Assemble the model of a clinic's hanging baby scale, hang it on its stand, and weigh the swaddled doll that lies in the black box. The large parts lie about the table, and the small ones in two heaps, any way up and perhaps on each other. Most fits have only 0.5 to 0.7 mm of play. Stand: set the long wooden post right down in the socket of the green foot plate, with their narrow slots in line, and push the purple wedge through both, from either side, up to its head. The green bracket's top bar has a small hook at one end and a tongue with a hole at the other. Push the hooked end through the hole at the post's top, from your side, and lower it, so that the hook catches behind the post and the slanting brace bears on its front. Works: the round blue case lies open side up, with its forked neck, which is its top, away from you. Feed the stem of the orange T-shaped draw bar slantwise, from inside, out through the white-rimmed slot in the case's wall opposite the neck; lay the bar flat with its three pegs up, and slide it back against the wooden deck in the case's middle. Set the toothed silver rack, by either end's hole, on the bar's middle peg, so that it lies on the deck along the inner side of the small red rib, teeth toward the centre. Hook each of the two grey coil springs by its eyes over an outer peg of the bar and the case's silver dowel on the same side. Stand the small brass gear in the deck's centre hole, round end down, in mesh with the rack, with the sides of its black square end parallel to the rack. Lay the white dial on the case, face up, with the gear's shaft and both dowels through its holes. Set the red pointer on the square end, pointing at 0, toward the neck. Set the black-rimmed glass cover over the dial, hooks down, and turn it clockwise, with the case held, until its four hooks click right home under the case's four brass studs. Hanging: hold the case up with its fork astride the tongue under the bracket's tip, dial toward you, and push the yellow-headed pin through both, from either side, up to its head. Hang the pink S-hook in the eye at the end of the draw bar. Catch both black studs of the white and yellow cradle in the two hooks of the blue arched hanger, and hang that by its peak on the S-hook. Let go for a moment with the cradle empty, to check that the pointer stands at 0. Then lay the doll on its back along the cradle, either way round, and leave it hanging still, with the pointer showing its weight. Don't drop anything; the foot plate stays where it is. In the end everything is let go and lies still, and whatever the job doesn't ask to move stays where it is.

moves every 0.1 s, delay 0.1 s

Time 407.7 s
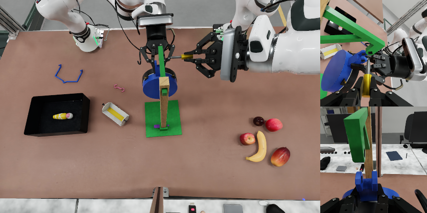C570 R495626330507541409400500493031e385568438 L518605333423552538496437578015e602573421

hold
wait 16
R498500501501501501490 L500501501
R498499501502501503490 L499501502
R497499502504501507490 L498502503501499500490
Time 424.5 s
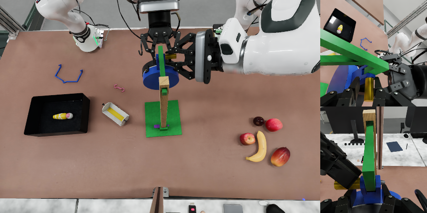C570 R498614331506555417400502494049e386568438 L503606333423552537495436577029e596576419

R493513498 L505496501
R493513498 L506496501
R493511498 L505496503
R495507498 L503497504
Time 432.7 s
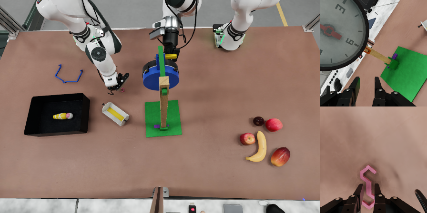C570 R424732368499600501448500414023e388573425 L507663355495545411446574540029e606565442

R500502500
hold
hold
hold
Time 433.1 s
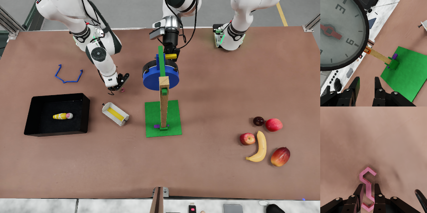C570 R425733367500600500448500414023e388574424 L507662355495545411446574540029e606565442

hold
hold
R500499501500500500476
R500499501500500500476
R500499501500500500477
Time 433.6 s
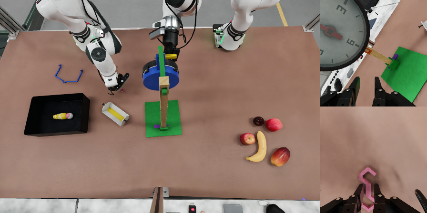C570 R425733367500600500448500414016e388574424 L507662355495545411446574540029e606565443

R500499501500500500490
R500499501500500500490
R500499501500500500490
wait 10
R500496501
R500493501
R502484500500500498490
R503474499501499496490
R510459497501496489490
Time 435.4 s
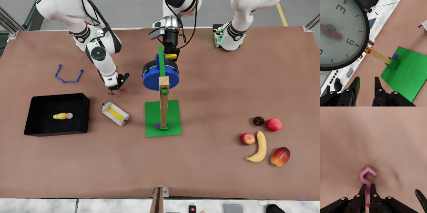C570 R425732367501600500448500414009e387573425 L507662355495545411446574540029e606565443

R517447495501493483490
R526439490501490476490
R519450491500492480490
R526448488499490476490
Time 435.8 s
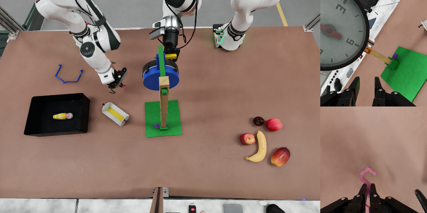C570 R432719365519598501455509411009e380569431 L507662355495545411446574540029e606565443

R539447484498488471490
R554443478497486464490
R566440470495485460490
R572440463494486458490
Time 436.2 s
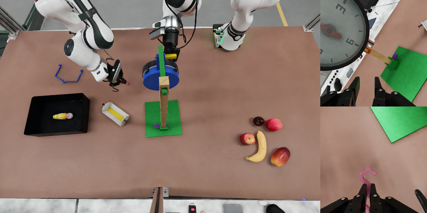C570 R443703363548588503470519407009e374566436 L507662355495545411446574540029e606565443

R573445460492487458490
R573451458491489458490
R570461457490490459490
R567468457489491459490
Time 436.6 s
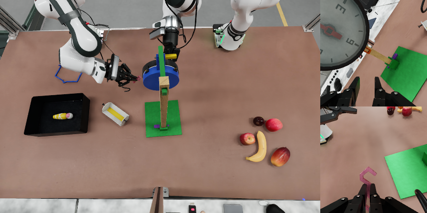C570 R465683356581558505492519402009e374567433 L507662355495545411446574540029e606565443

R561476458489493461490
R556481460489495462490
R549488464491497468490
R544493469492497473490
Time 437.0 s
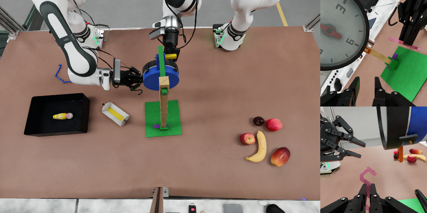C570 R483672349598521506505508400009e380573420 L507662355495545411446574540029e606565443

R537499474495498482490
R531501477497499488490
R522503481499499494490
R515502484500499496490
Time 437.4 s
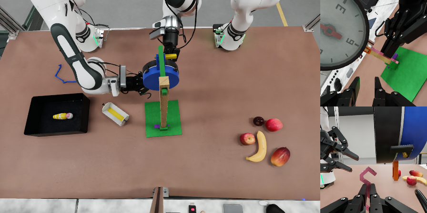C570 R493670344600503507507500400009e385580411 L507662355495545411446574540029e606565443

R509502487
R505504489
R503505491
R502507492
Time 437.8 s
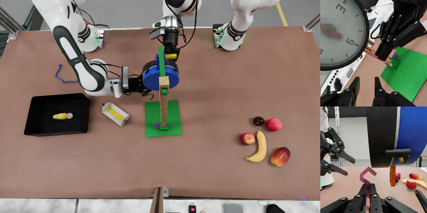C570 R496669342600501507507499400009e386582409 L507662355495545411446574540029e606565443

R502507492
R502507492
R502506492
R501505493
R501502496
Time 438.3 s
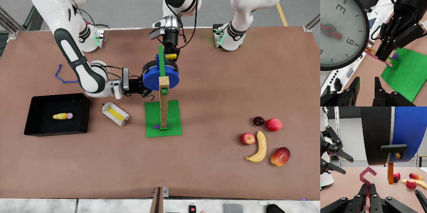C570 R496671341600500508508499400009e386583407 L507662355495545411446574540029e606565443

hold
R500498501
R500497502
R499498503
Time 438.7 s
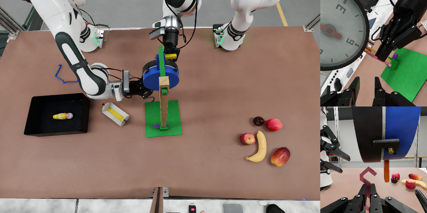C570 R496671340600499508508500400009e386585406 L507662355495545411446574540029e606565443

R498499503
R498499502
R498499502
R498499502
R498499502
R498499502
R498500503
R498501503
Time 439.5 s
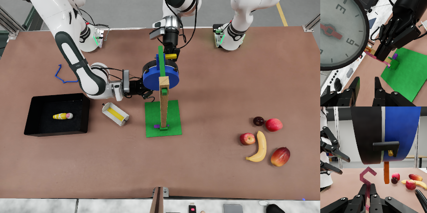C570 R497671340600499508508500400009e386585406 L507662355495545411446574540029e606565443

R498502503
R498502503
R498502502
R499501501
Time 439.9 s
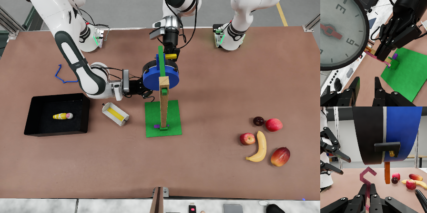C570 R496671340600499508508501400009e386584406 L507662355495545411446574540029e606565443

hold
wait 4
R499502498
R499502496
R499502494500501500490
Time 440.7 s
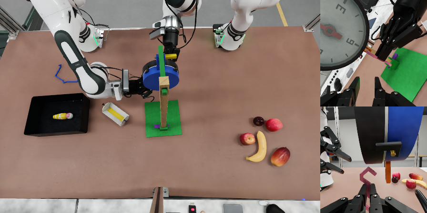C570 R496671340600500508508500400009e386584406 L507662355495545411446574540029e606565443

R500502492
R501502493
R502501494
R503501495
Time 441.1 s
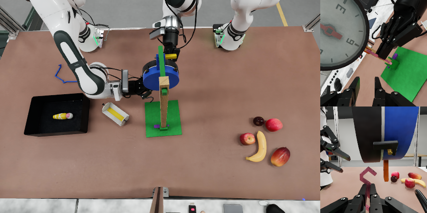C570 R495671339600500507507500400009e386584406 L507662355495545411446574540029e606565443

R503501495
R503501495
R503501495
R503501496
R503502496
R502503497
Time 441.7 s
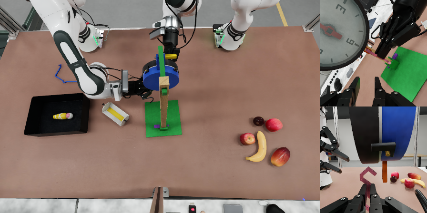C570 R495671339600500507507500400009e386584406 L507662355495545411446574540029e606565443

R502502498
hold
hold
R500498501
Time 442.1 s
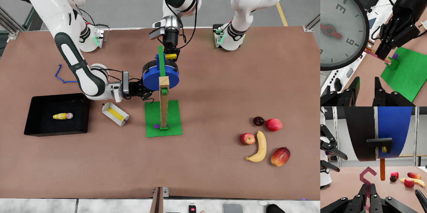C570 R496672338600500507507500400009e386585405 L507662355495545411446574540029e606565443

R500498501
R500498502
R500498501
R500497500
R500497499
R500497498
R500498496
R500498495
R500499494
R500500494
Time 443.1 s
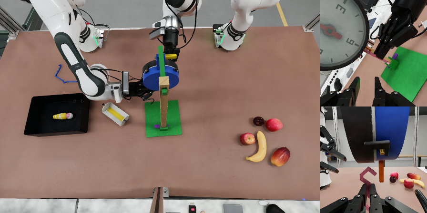C570 R496671337600500507507500400009e386585405 L507662355495545411446574540029e606565443

R500502493
R499503491
R499504491
R498504492
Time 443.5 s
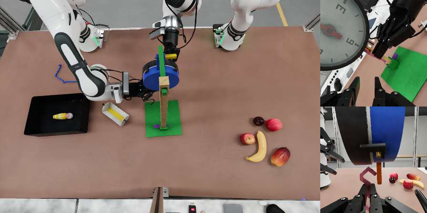C570 R497671336600500507507500400009e387586405 L507662355495545411446574540029e606565443

R498504494
R498504496
R498503497
R498503498
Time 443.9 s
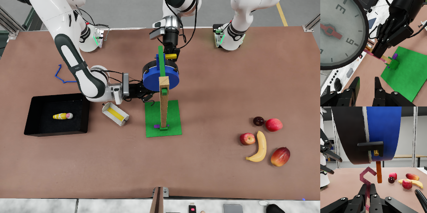C570 R497671335600499506506500400009e387586404 L507662355495545411446574540029e606565443

R499502499
hold
hold
hold
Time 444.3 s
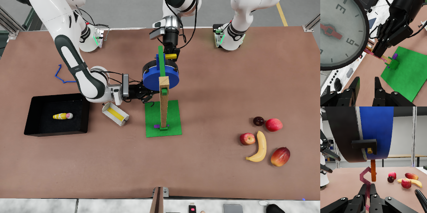C570 R496672334600500506506500400009e387587404 L507662355495545411446574540029e606565443

hold
hold
hold
hold
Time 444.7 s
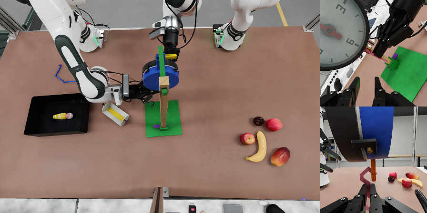C570 R496672334600500507507500400009e387587404 L507662355495545411446574540029e606565443

R499500499
R499500498
R500502495
R500503493
R501504492
R501505493
R501506495
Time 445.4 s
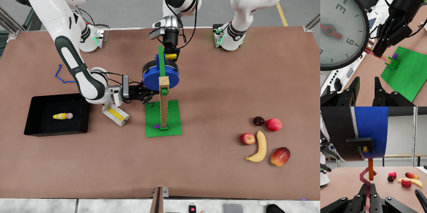C570 R496672333600500507507500400009e387588403 L507662355495545411446574540029e606565443

R500506497
R500504498
R500502499
hold
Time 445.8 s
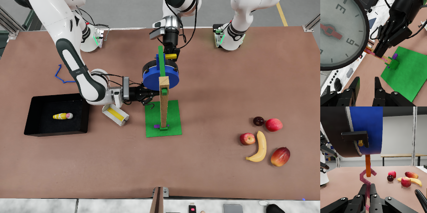C570 R496674332600500507507501400009e388589402 L507662355495545411446574540029e606565443

hold
hold
R500500499499501500522 L504495500503499502500
R500500500499501500522 L508490500505498504500
R500500500499501500522 L522478499510494508500
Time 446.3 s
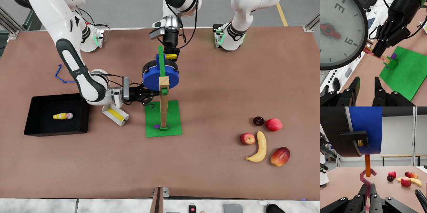C570 R496674332600500507507501400014e388589402 L507663356495548412445572543029e606565445

R500500500499501500511 L535464497513491510500
L552454497516486514500
R500500500 L543457500510489512500
R499501500 L552464506515487514500
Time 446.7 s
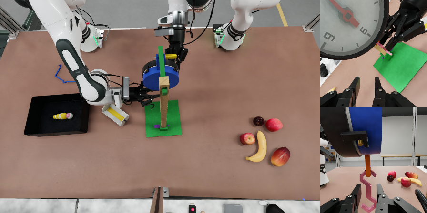C570 R496674332600500507507501400031e388589402 L516656354497563422434557549029e607564464

R495500500 L566483511523484515500
R491500500 L581496511531480516500
R481500500500500501500 L594506509535477514500
R472500501 L598516511537476512500
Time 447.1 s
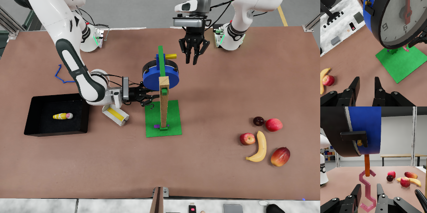C570 R496674331600500506506500400031e387589402 L535644353496577436416533544029e619565478

R455501507502499506500 L593525515538475510500
R442501513504500510500 L588530516538474508500
R427501523507500517500 L576535517537474505500
R417499531509501522500 L565537515536475504500
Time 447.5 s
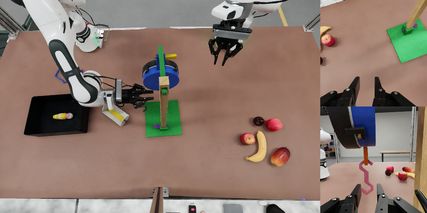C570 R484677330600506507507501400031e384587403 L565645354498593464403507524029e629565479

R410501538510503526500 L547536512532480501500e494490458
R406503542511504528500 L534537507528483500500e490489452
R405505546510505527500 L517535504522489498500
R404507547510506526500 L506533503518493498500
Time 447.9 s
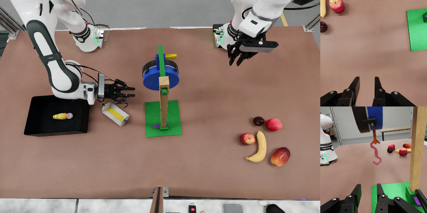C570 R458680336595530507505510401031e375576414 L583651356498599487400498504029e631565476

R405509546509506524500 L498527504514496497500
R405511545508507523500 L496522505511498497500
R406512541508507522500 L496518506510498497500
R407512537507508522500 L497516507509499497500
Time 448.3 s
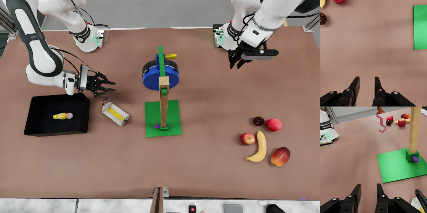C570 R430685346584553507497517402031e366567428 L584654356498600493400498500029e630563471

R407513528507508522500 L497515507509499497500
R408513520506508522500 L497516507509499497500
R408514512505509522500 L497515505507499497500
R408516506505509521500 L496513502506500498500
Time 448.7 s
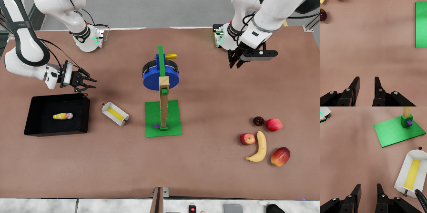C570 R400691352570571506487521403031e360564438 L584655357499600496400499499029e629563470

R408517508504509521500 L496510501504500498500
R409518510504509520500 L497506501
R410518518504509520500 L498501501
R412519525503509519500 L500498502
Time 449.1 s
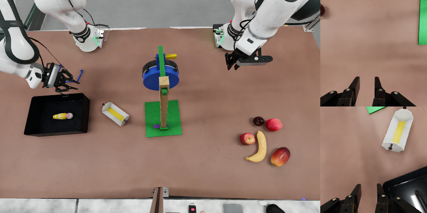C570 R371697353553585504476520405031e356564440 L583659357501600501400501499029e627562465

R415520534502509519500 L502497502
R419520542502510519500 L502497502
R425521551501510520500 L503498502
R430522556500511521500 L503498502
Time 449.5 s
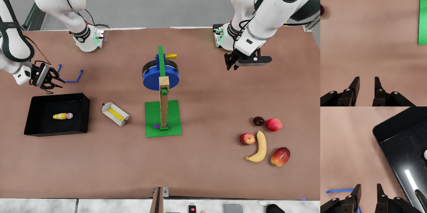C570 R342706361534594504465517408031e354564442 L582659357501600502400501499029e627562464

R441525559499511521500 L503498502
R449528560498511521500 L503498502
R464528552497510518500 L503499502
R475527544497508515500 L503500502
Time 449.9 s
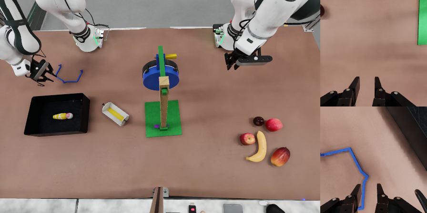C570 R320715378512599503454508411031e352563446 L582658357500600501400500499029e627562465

R489520529497506510500 L503502502
R496515517498505506500 L502503502
R500509507499503504500 L502502501
R501505503500503502500
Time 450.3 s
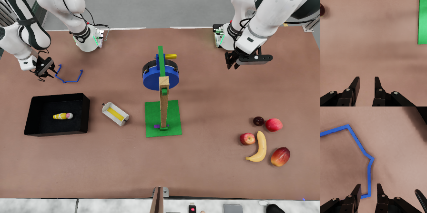C570 R315721387502600500450501414031e351563447 L583658358500600501400500499029e628562466

R501503501
R502502501 L501500498
L501500498
L501500498
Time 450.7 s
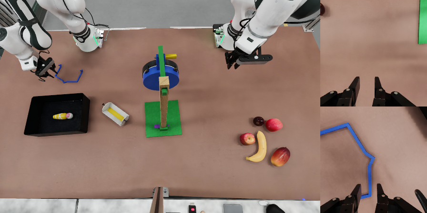C570 R315722387501600501449501414031e351563446 L583658358501600501400501499029e628562466

L500500498
R501501501
R501501502
hold
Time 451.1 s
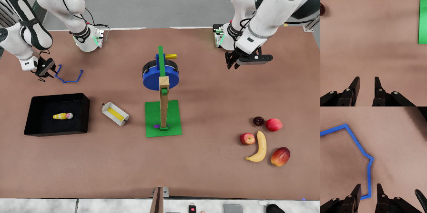C570 R315722387500600501448501415031e351563446 L583658358500600501400500499029e628562466

hold
hold
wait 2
R501503499499499500491
R501508499499500500491
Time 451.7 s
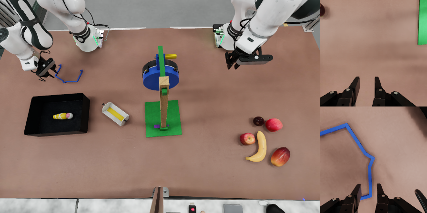C570 R315722387500600501447501415031e351564445 L583658357500600501400500499029e628562466

R503517499500500500492
R504526499
R504529499
R503529498
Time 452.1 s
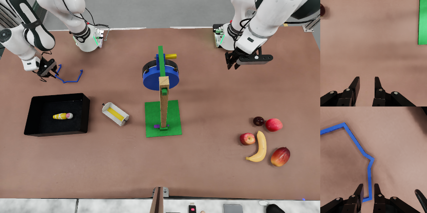C570 R316726387500600499446499416022e350564441 L583658357500600501400500499029e628562466

R500523498
R498516497
R497509495
R496504494
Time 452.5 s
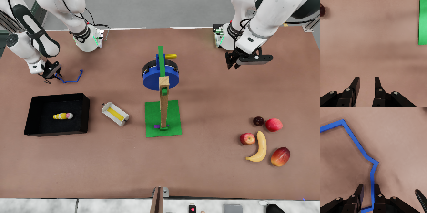C570 R317732389500600501447500415022e350567431 L583658357501600501400501499029e628562466

R496501494
R496500494
R497500495
R497500496
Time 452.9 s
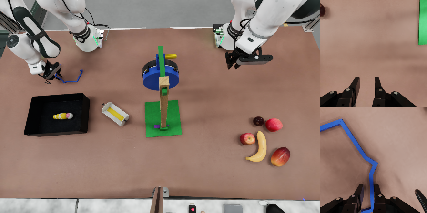C570 R317733388500600501447500415022e350567430 L583658357501600501400501499029e628562466

R497501496
R499501498
hold
R501502500
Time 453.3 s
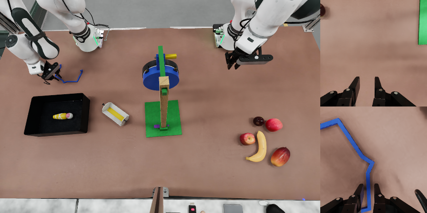C570 R316733387500600500447500415022e350567429 L583658357501600501400501499029e628562466

R502501500
R502500500
hold
hold
